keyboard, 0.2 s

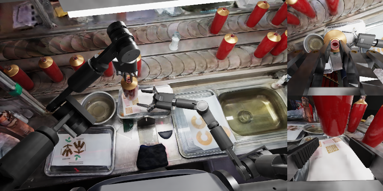R -23 924 445, -91 30 28, 27 -7 96, 75. L -67 714 440, 2 99 15, 99 0 -15, 21. Camera 1171, 0 90 44, 100 0 0

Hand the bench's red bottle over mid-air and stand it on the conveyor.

R> a21 w5 L> x21
